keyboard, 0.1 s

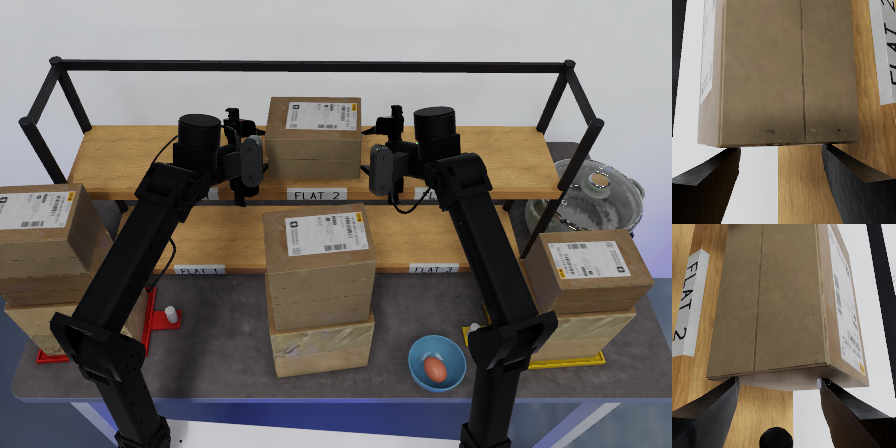R 72 695 707, -61 46 64, -1 -82 58, 59. L -119 702 712, 51 42 75, 1 87 -50, 58. Camera 1084, 2 79 61, 100 -2 0

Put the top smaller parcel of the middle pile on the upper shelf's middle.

R> f4 w4 L> f5 w4
